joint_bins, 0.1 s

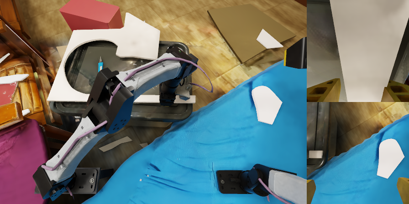R joints -12 77 96 -82 -7 -11, 278 -351 814, 47 2 -88, 2 -100 -2, 94. L joints -48 153 136 -80 -4 42, 331 -36 498, -2 13 -99, -100 0 2, 42. Camera 56 13 1059, 41 0 -91, 1 -100 0

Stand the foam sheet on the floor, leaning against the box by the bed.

128 128 128 128 128 128 255 128 128 128 128 128 128 0
